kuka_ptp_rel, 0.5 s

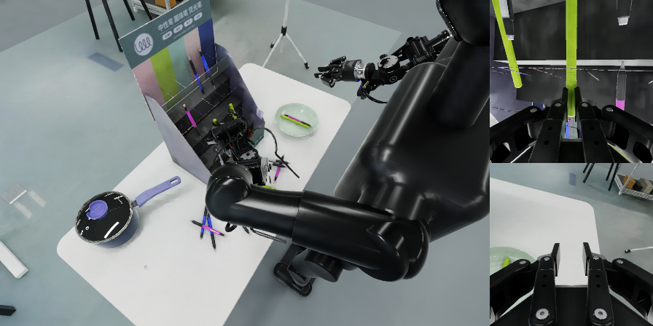R joints -19 -80 60 118 69 10 33, 358 -426 207, 87 -9 -49, 5 -96 27, 30. L joints -78 12 26 -80 71 29 31, 523 23 198, 84 -43 -34, 43 90 -6, 9. Camera 103 451 860, 32 -45 -84, -82 -58 0

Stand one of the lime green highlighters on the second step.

R: GRIP(29.8)
L: PTP_REL {A1 0.65, A2 -0.47, A3 -0.12, A4 0.87, A5 -0.37, A6 -0.24, A7 -0.47}
L: GRIP(22.9)
